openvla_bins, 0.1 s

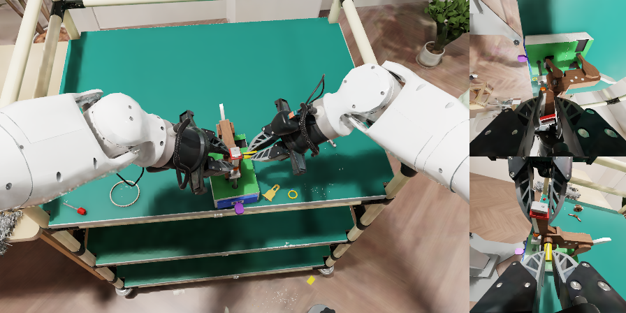R 30 -3 726, -74 37 56, -20 -92 33, 12. L -10 4 687, 65 14 75, -20 -91 35, 21. Camera 746, 1 -51 -86

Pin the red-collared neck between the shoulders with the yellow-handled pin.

128 128 128 128 128 128 0 128 128 128 128 128 128 0
